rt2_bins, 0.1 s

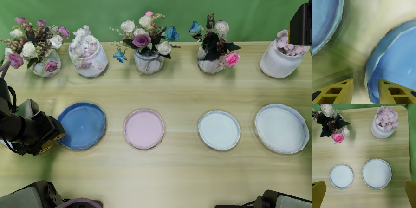R 274 -279 305, 46 -1 -89, -2 -100 1, 94. L 181 280 22, 18 -20 -96, 61 -75 26, 28. Camera -5 -4 575, 47 3 -88, 3 -100 -1

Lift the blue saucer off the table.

0 128 128 128 128 128 128 0 128 128 128 128 128 128 179
